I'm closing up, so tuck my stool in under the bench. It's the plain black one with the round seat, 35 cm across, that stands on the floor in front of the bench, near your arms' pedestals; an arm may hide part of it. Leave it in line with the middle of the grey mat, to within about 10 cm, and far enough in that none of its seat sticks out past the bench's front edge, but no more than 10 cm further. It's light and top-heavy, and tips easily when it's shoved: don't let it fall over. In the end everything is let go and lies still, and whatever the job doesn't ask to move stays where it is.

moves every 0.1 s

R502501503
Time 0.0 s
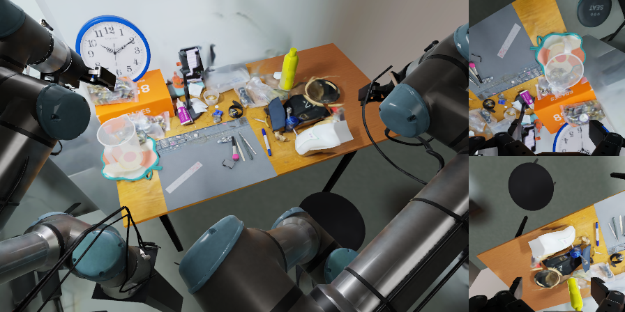C556 R595625375505588548400501509088 L412625388505588548400500510087

R507502511502502503500
R516505525504504506500
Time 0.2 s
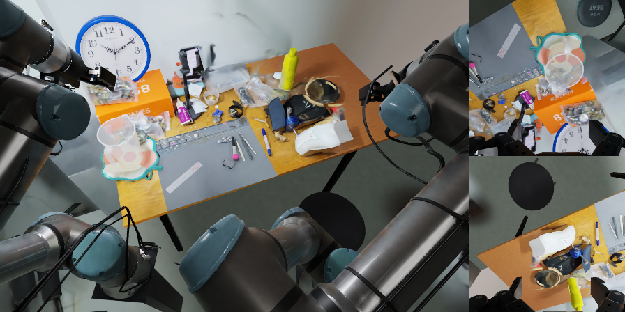C556 R595625376505587548400500509088 L412625388505588548400500510087

R527510541506506510500
R540515557509509515500
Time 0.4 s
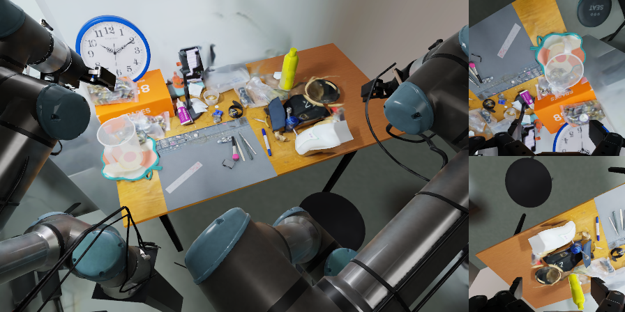C556 R598626380503586550401496511088 L412625388505588548400500510087

R552522571512511519500
R564529581514513524500
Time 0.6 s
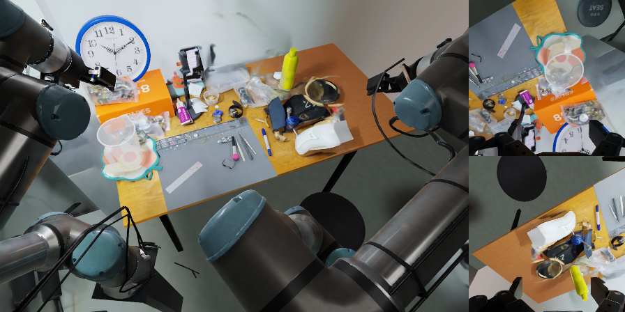C556 R604628388499584554402489515088 L412625388505588548400500510087

R574538588516515528500
R584547591518516531500
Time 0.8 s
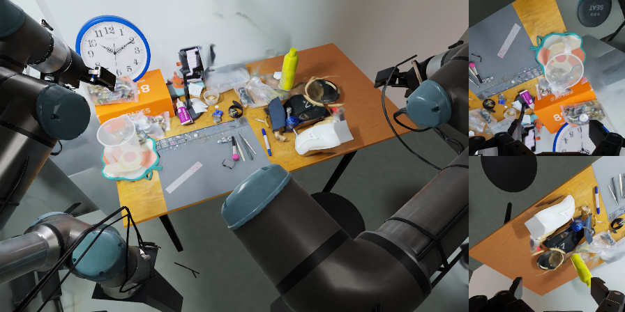C556 R611631395495581559404480519088 L412625388505588548400500510087

R567539569514513525500
R571546566515513527500
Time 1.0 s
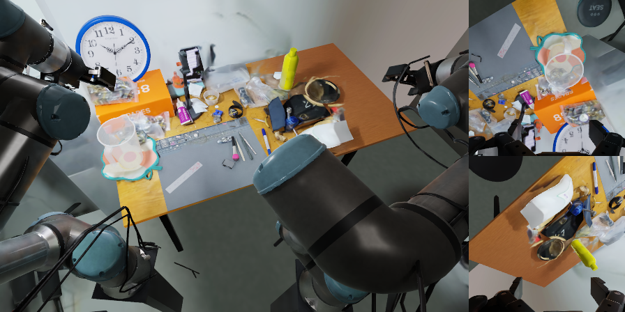C556 R623637408488574567409465523088 L412625388505588548400500510087

R576554562516514530500
R584565561518515535500
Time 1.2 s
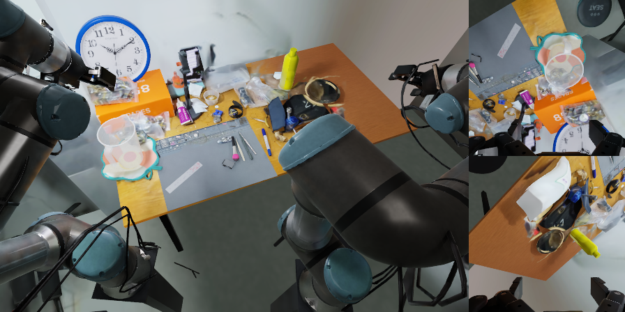C556 R632643415484568572415453525088 L412625388505588548400500510087

R590577556520515539500
R570562540516512531500
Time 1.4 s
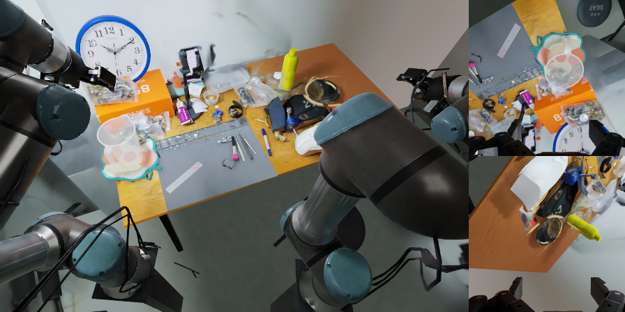C556 R643651422480558579425439526088 L412625388505588548400500510087

R568568530517511532500
R564573519518511534500
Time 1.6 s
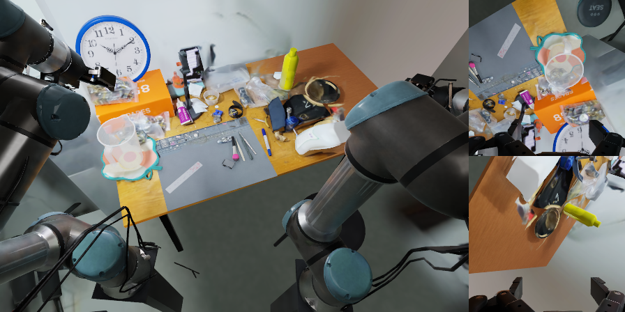C556 R649657425477552583432431525088 L412625388505588548400500510087

R563582509520511537500
R559588497521510540500
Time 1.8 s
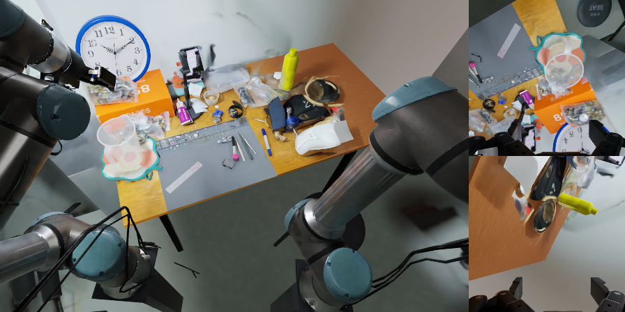C556 R659668427474538589447418520088 L412625388505588548400500510087

R551590485522509541500
R540589473522507540500
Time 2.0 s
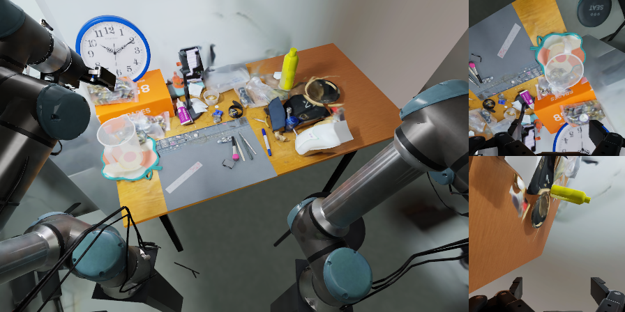C556 R666679426473525593462408514088 L412625388505588548400500510087

R528584464522505539500
R516577457521503536500
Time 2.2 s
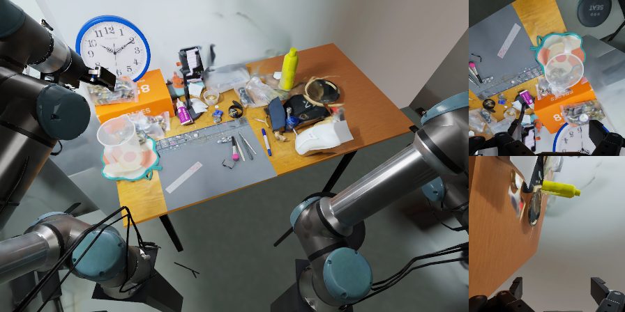C556 R670690422472511595478403505088 L412625388505588548400500510087

R506569453520502533500
R498560452518501530500
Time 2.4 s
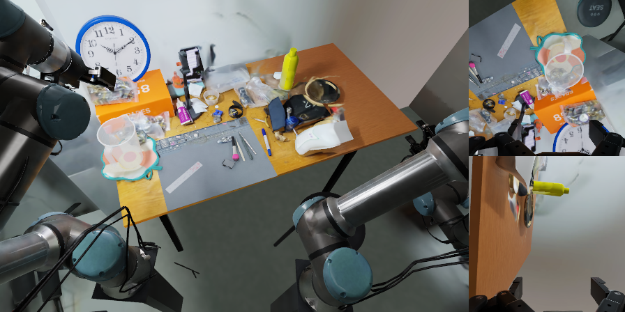C556 R671698417473499596491400496088 L412625388505588548400500510087

R493551453516500526500
R489542458514499521500
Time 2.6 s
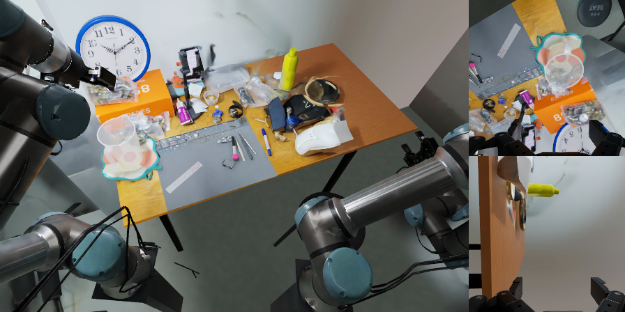C556 R671705411474488596502401489088 L412625388505588548400500510087

R488532464511499517500
R490523474508499512500
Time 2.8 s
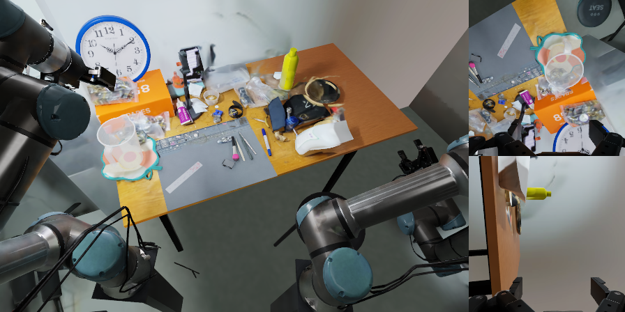C556 R669709407474481595510402483088 L412625388505588548400500510087

R493515483505499508500
R495508490503500505500
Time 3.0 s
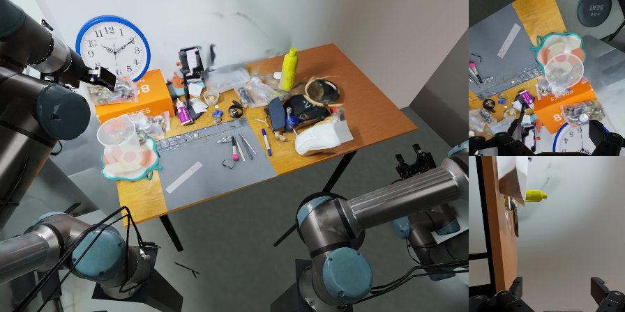C556 R668711405475478594513403481088 L412625388505588548400500510087

R497504495502500503500
R498502497
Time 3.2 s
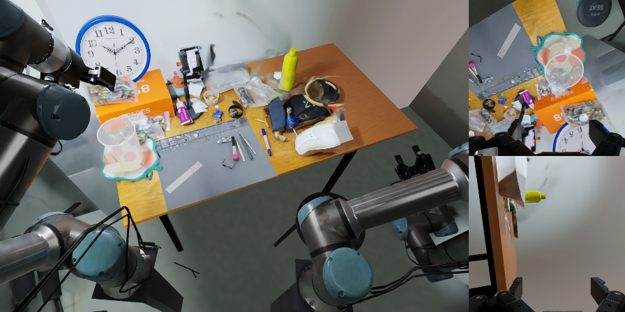C556 R668711404475477594514403480088 L412625388505588548400500510087

R499501498
hold
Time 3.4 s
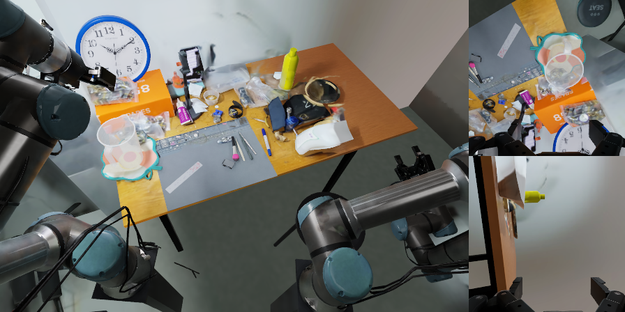C556 R667712404475476594515403480088 L412625388505588548400500510087

hold
hold
